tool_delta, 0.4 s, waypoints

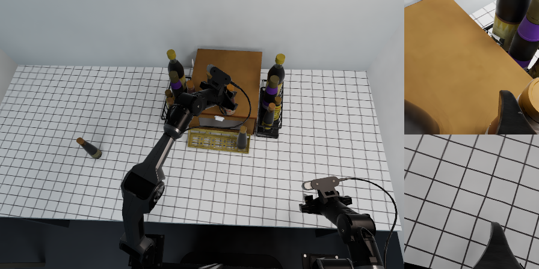R 274 851 182, -9 85 51, 99 1 16, 50. L 24 744 520, 55 60 58, 73 0 -69, 26. Camera 1029, -9 90 43, 100 10 0

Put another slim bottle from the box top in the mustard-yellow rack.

R500500500499500501500 L470541463485504510474
